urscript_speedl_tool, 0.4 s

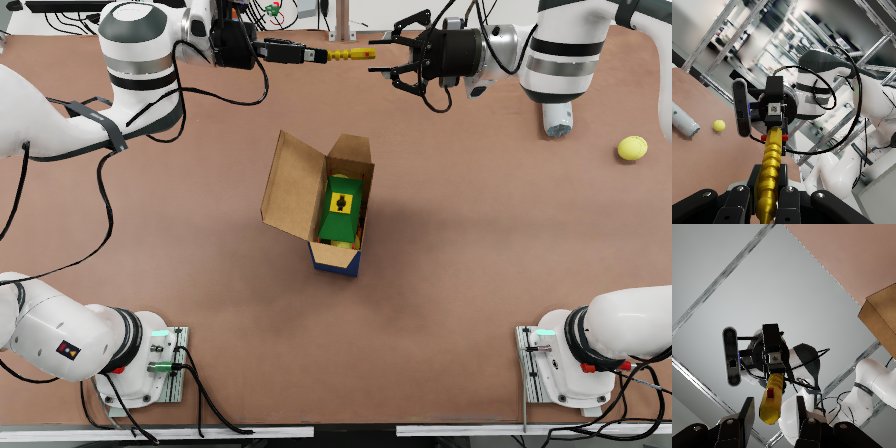R 59 543 512, -100 0 -2, 2 71 -70, 40. L -34 541 511, 99 10 -9, 0 -67 -75, 19. Camera 1039, -1 94 35, 100 1 0

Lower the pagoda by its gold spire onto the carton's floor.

speedl(in_tool([0.000, -0.002, 0.000, 0.00, 0.00, 0.00]), a=5) # right
rq_move(254) # right
speedl(in_tool([0.000, 0.000, 0.000, 0.00, 0.00, 0.00]), a=5) # left
rq_move(255) # left
